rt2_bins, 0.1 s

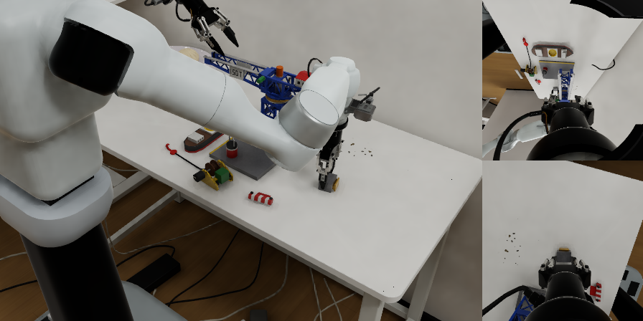R 550 -317 18, 0 0 -100, -97 -22 0, 46. L 609 42 253, 4 -75 -66, 100 5 1, 63. Camera -436 -816 919, 62 49 -61, 62 -79 0

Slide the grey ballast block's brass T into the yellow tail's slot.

0 128 128 129 128 128 128 254 128 128 128 128 128 128 77
